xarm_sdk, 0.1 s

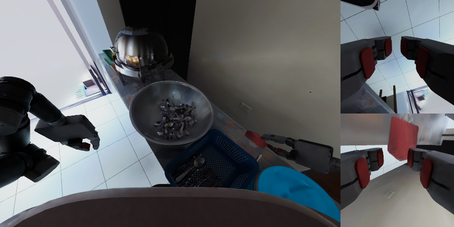R 420 -613 -4, 67 47 -58, 47 33 82, 59. L 331 415 113, 7 10 -99, -21 97 9, 25. Base. Head 0 50. Camera 78 0 701, 63 0 -77, 0 -100 0
right.set_servo_cartesian([419.8, -612.8, -3.8, 125.3, 0.0, 125.2])
right.set_gripper_position(471)
left.set_servo_cartesian([330.6, 414.9, 113.3, 175.0, 5.2, -168.4])
left.set_gripper_position(202)
base.move(0.0, 0.0, 0.0)
head.move(0.0, 50.3)

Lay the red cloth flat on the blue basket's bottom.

right.set_servo_cartesian([427.8, -607.4, -2.5, 125.1, 0.0, 125.3])
right.set_gripper_position(489)
left.set_servo_cartesian([330.1, 415.1, 111.4, 175.0, 5.2, -168.4])
left.set_gripper_position(262)
base.move(0.0, 0.0, -0.1)
